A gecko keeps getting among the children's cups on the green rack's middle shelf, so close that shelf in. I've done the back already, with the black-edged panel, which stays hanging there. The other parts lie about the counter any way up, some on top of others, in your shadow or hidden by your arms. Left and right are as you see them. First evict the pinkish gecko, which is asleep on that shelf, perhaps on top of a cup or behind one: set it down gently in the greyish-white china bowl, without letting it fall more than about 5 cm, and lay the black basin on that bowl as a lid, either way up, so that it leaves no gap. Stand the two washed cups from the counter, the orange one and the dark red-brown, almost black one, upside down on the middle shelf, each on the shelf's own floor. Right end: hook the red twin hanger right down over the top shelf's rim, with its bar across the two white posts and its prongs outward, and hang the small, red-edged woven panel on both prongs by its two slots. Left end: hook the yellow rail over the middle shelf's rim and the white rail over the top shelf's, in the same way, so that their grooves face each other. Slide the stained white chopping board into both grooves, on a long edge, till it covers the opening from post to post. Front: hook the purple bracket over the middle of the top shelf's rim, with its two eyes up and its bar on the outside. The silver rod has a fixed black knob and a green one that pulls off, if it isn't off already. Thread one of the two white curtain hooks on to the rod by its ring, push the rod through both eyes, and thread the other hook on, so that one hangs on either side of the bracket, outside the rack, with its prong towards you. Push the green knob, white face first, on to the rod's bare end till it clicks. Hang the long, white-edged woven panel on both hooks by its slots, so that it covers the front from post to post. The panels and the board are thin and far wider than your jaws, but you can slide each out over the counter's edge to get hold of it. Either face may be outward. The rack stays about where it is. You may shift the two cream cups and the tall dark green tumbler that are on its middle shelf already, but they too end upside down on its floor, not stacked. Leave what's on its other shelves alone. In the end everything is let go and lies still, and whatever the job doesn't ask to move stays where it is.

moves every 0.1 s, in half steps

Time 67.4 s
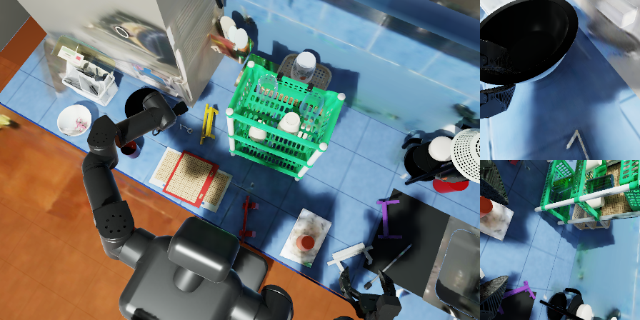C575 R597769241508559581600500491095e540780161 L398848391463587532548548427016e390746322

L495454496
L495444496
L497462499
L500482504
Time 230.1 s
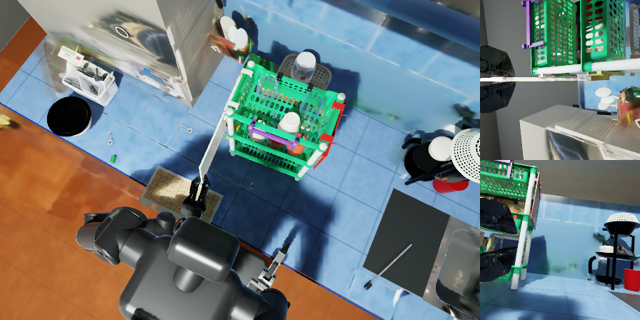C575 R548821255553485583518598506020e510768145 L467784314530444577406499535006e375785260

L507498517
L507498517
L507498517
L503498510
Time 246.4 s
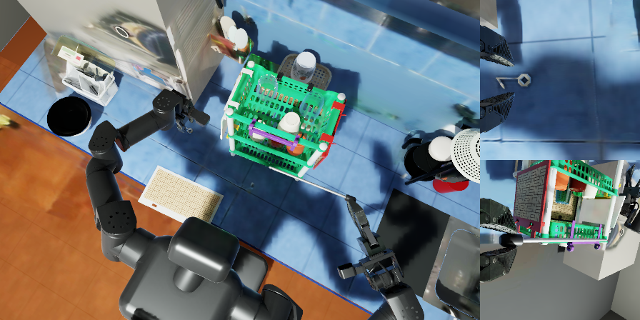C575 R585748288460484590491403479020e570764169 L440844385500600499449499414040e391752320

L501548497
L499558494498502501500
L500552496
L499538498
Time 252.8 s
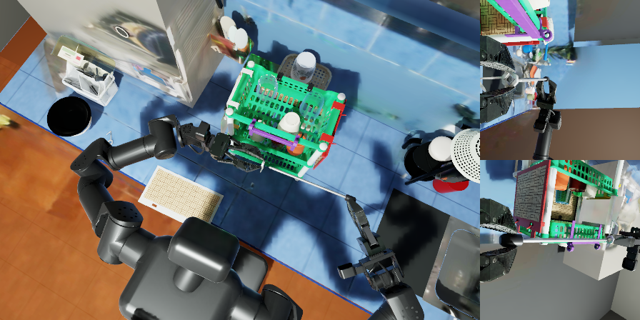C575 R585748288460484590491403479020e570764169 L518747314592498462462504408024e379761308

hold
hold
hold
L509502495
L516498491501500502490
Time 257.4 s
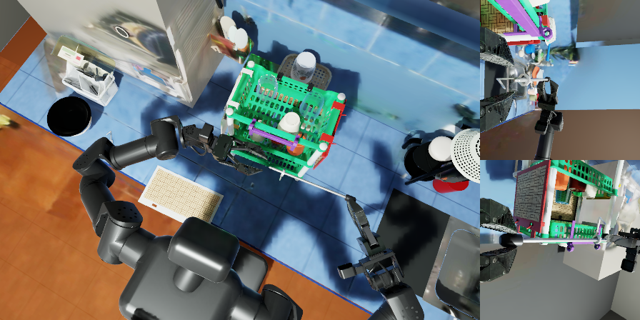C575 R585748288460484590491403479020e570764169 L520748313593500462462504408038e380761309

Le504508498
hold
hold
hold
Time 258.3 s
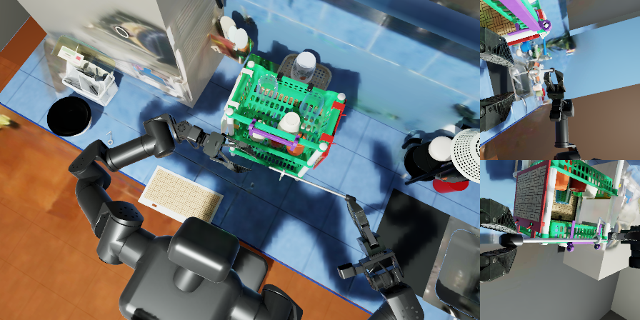C575 R585748288460484590491403479020e570764170 L510753315589504454455528415038e376761306

R509496511501498502490 L413576541546510493500
R515494524502496504490 L414572543548508492500e482512476
R518490529 L416576542548506496500e485512476
R518488529503496501490 L419572545546502497500
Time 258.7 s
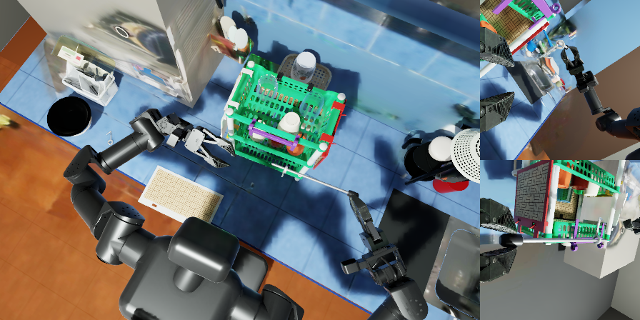C575 R587747291459483589493403478020e573763173 L494766322586515451451556433038e373762302

R522488527 L418574541546500500500
R522488527502496499490e533470527 L416576542544500501500
R522484524e533466527 L416576542544498505500
R526486522 L419576545543494508500
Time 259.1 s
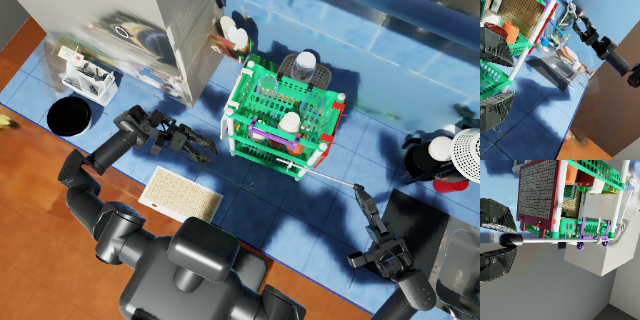C575 R592745297457482588494403477020e580757179 L476783330585534459450576459038e368761298

R527486519 L419574543542494509500e482504476
R527484519 L419576543538492511500e484510470
R529482516 L419572543537490514500
R530480513e525464525 L418570541536490516500
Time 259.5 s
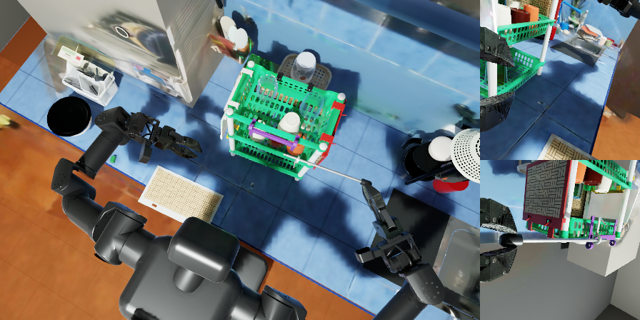C575 R597744300456482588494403477020e583754184 L461797337582550474444580479038e365761294

R531480510e522462520 L417568539533490518500
R533482509498502496490 L414566538529490520500
R532482508 L411562538529490523500
R532478505500502496490 L410560536527492524500
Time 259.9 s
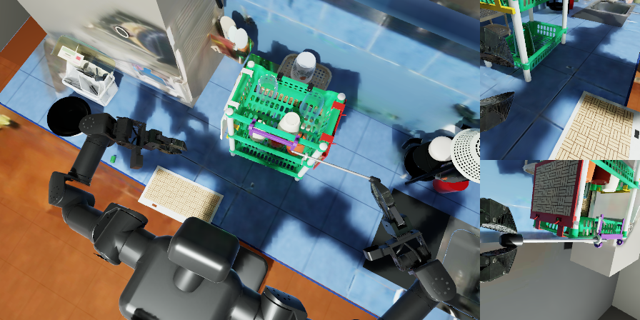C575 R604741302457483589493403478020e587748188 L441814346571570494430571496038e363765286

R533478502501504497490 L410556531525494525500
R534474499501506497490 L408552532523494526500
R531478499e512470505 L404550533522498527500e490500482
R531478499499504498490e511468508 L403546531520500528500e489494488
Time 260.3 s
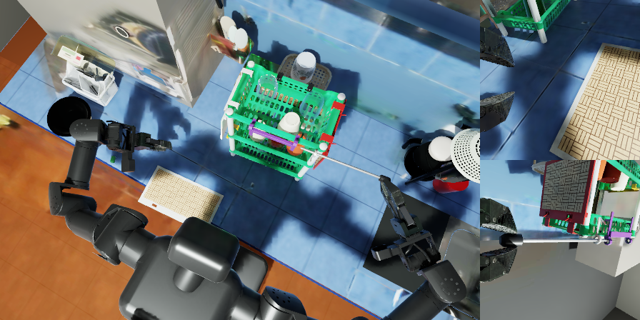C575 R610738302459484590492403478020e589744190 L421826352556583508417555506038e363768282

R521486500 L396540528519504531500
R508490498 L399538524517506527500
L402530529517506523500e477478488
L397526525515510524500
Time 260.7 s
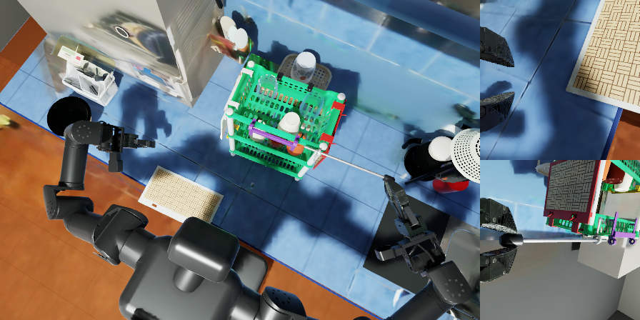C575 R612737302460484590491403479020e590742190 L400834357539591517408536516038e360765280

L391528517515514526500
Re502484492 L391528514514516525500e444420481
Re502482492 L388528507511518524500e446410484
L378534499507518526500
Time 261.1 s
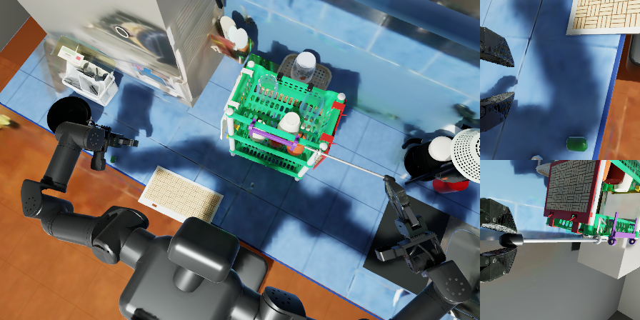C575 R612737301460485590490403479020e590740190 L378839362526594524407519530038e351752277

L380532498507518521500
L382526501508520518500
L382522501509520516500
L382520501508520514500
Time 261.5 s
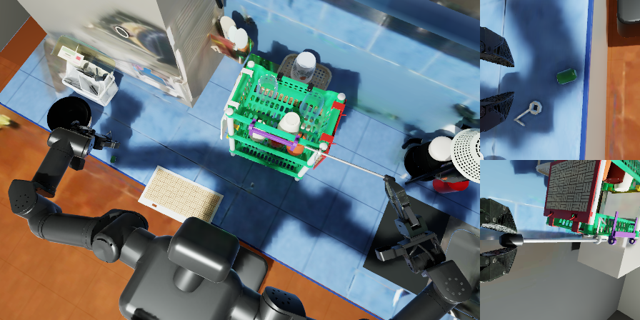C575 R612736302460484590491403479020e590740190 L355843364519594528411505546038e348745275

L404516500506514511500
L431512499504510507500
Re502488495 L467506498502506504500
Re502488495 L486504496
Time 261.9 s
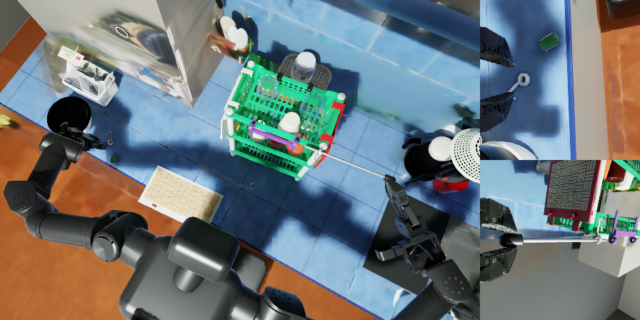C575 R612736302460484590491403479020e590739189 L344845365517594529414499551038e347743275

hold
hold
hold
hold
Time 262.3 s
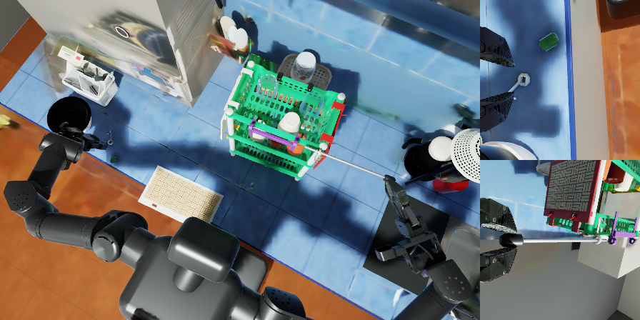C575 R612736301460484590491403479020e590739189 L344845365517594529414499551038e347743275

hold
hold
hold
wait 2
L504522507501510502500
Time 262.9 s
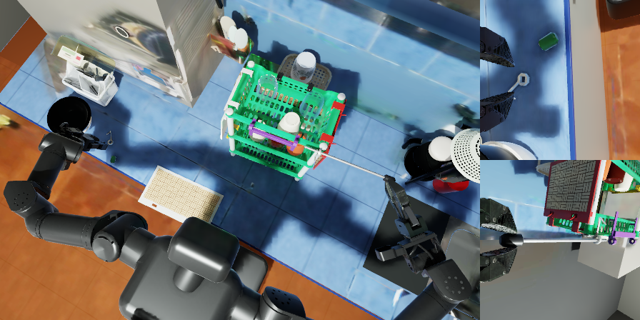C575 R612736301460484590491403479020e590738189 L344846365517594529415499553038e348743276

L509544516504522503500
L510550515501516502500
L508546514501506502500
L509530516
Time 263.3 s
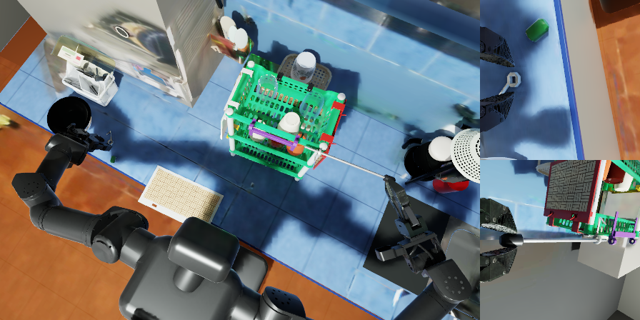C575 R612736301460484590491403479020e590738189 L345855367518594528420497560038e350745281

L509520511
L506514511
L506512511
L504506507
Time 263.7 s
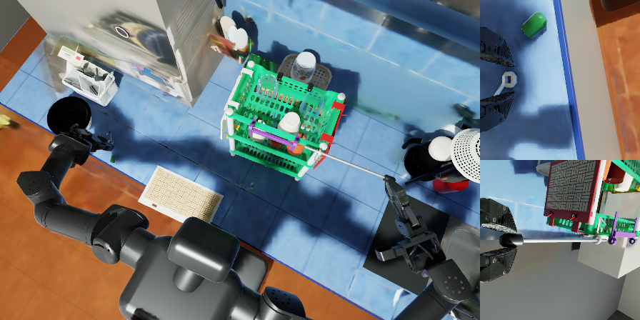C575 R612736301460484590491403479020e590738189 L346858368518594529420497560039e352747283

L505500504
hold
hold
L501500502499500498461
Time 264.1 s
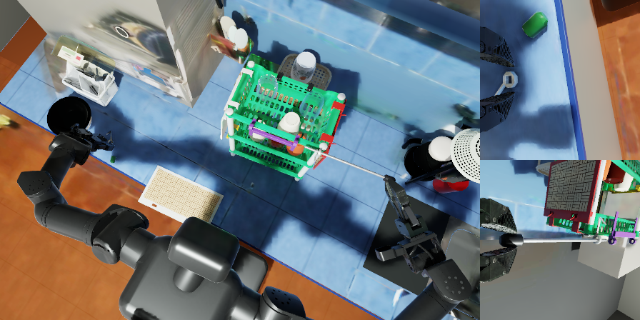C575 R612736301460484590491403479020e590738189 L346858369519594528420497561034e352747283

L501500502499500498461
L498502501501500502471
L498504496500500500478
L500504496497500499478
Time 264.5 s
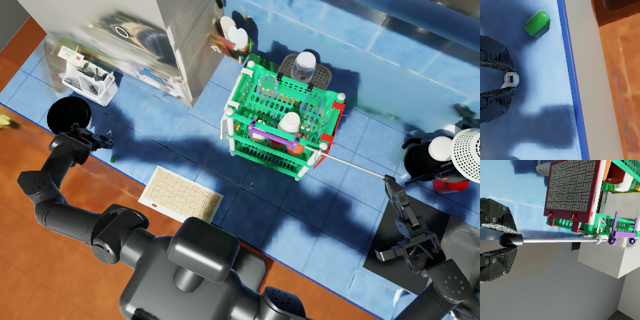C575 R612736301460484590491403479020e590738189 L346858369519594529421497561023e352747284

L500504496497500499478
L500502496
L500502496
L500492496
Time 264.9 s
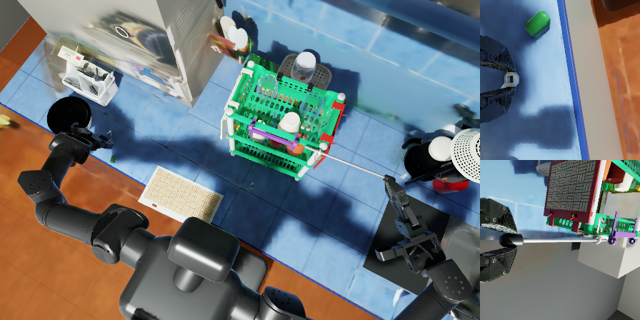C575 R612736301460484590491403479020e590738189 L346858369519594528420498561023e352747284

L500480496
L501456502
L500440504
L500440504
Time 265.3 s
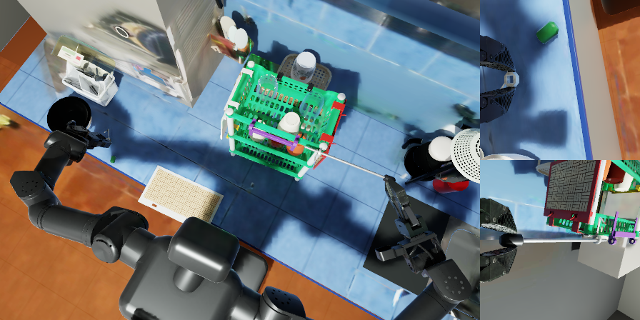C575 R612736301460484590491403479020e590738189 L346850369519594528420498560023e349743282

L501448502
L501470502
L502488504
hold
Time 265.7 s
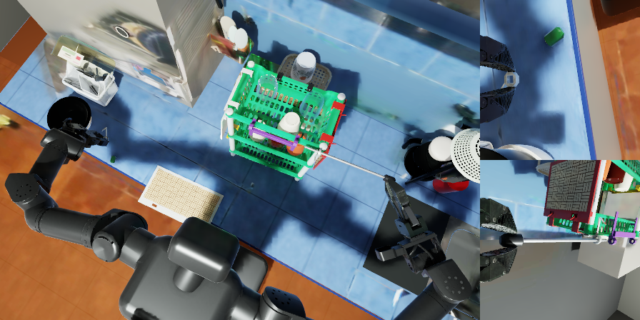C575 R612736301460484590491403479020e590738189 L346845369519594528420498561023e348741278

L502496504
L502496504
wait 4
L526490497504490495490
L551480493509478491490
L586468487512468480490
L606456485514462476490
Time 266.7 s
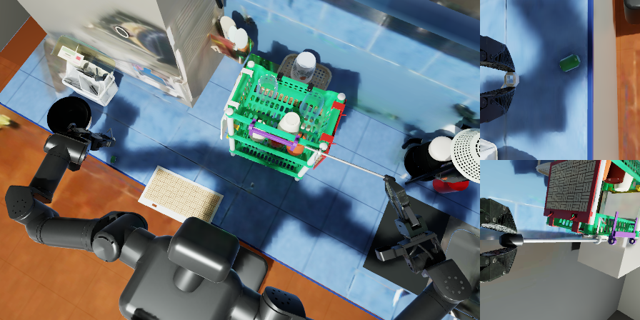C575 R612736301460484590491403479020e590738189 L358841366520591537410502544023e348747269

L614448487515462473490
L615442489516464471490
L612440488516466471490
L611438489515468469490e544574439
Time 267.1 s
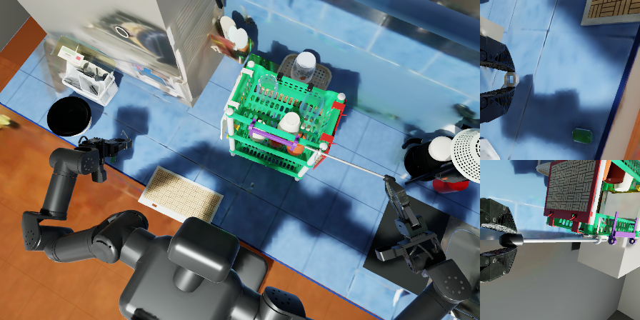C575 R612736301460484590491403479020e590738189 L380831362525583551403517520023e353763254

L608436488512470468490e547564449
L600438483509472470490
L601436481508478468490
L601432481508480468490
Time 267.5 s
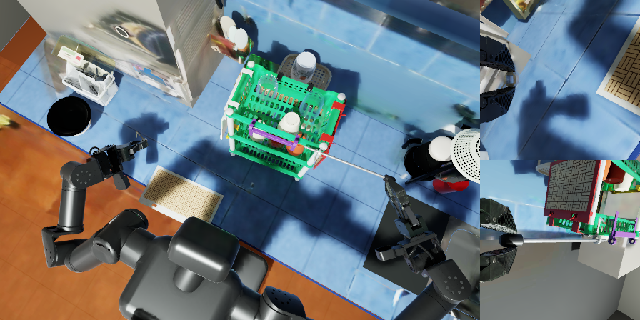C575 R612736301460484590491403479020e590738189 L401818357532574560407538502023e364775244

L594430480503482469490
L597428476500486468490
L592428476499490469490
L593426474496492468490e512504480
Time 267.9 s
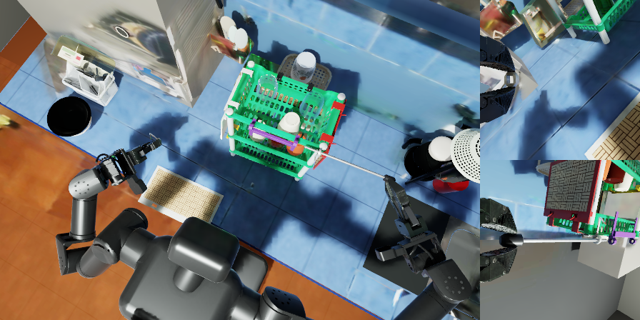C575 R612736301460484590491403479020e590738189 L419803352541565563419558493023e370780240

L588424474492496468490e497496495
L589428467488500470490
L584424470484504470490
L587418470483508468490
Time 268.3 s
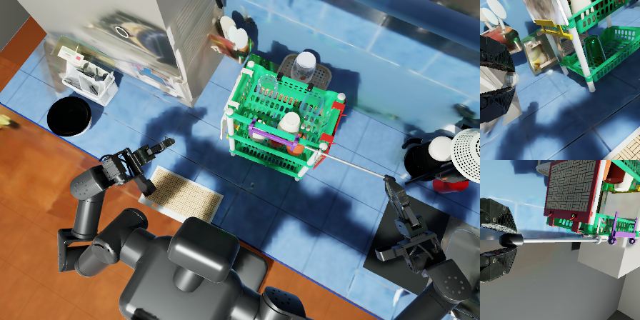C575 R612736301460484590491403479020e590738189 L437787346556561556434574485023e369779243

L581416478477510471490
L583414477473512472490
L582412480468514472490
L582414480464516472490
